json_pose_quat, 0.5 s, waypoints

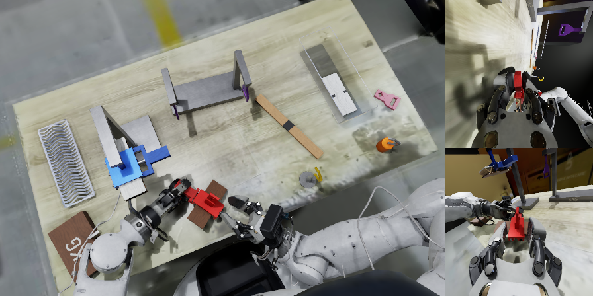R 284 -57 81, 82 56 12, 57 -77 -29, 42. L 382 19 45, 38 -86 -35, 7 -35 93, 12. Camera 219 -15 908, 24 -11 -96, -40 -91 0
{"right": {"position": [0.284, -0.057, 0.081], "rotation": [0.326, -0.654, -0.099, -0.675], "gripper": 0.042}, "left": {"position": [0.382, 0.019, 0.045], "rotation": [0.553, 0.809, 0.140, 0.139], "gripper": 0.012}}

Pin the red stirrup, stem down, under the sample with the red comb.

{"right": {"position": [0.283, -0.055, 0.077], "rotation": [0.330, -0.653, -0.076, -0.677]}, "left": {"position": [0.381, 0.018, 0.044], "rotation": [0.552, 0.808, 0.146, 0.142], "gripper": 0.000}}
